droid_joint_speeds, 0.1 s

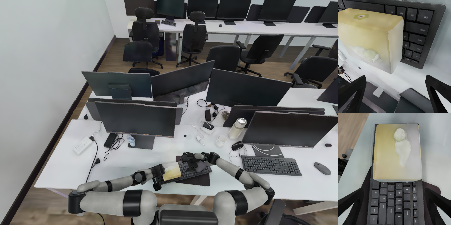R joints -42 58 -60 -115 12 10 -57, 359 -41 117, -18 61 -77, 95 30 1, 89. L joints -52 80 -91 -132 -66 2 -24, 314 137 106, 45 -34 -83, -24 85 -48, 84. Camera -50 76 1176, 64 1 -77, 5 -100 3

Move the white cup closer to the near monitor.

[-0.04, 0.04, 0.01, -0.05, 0.05, 0.03, -0.02, 0.00, -0.32, -0.07, -0.28, 0.10, 0.15, -0.01, 0.08, 0.04]
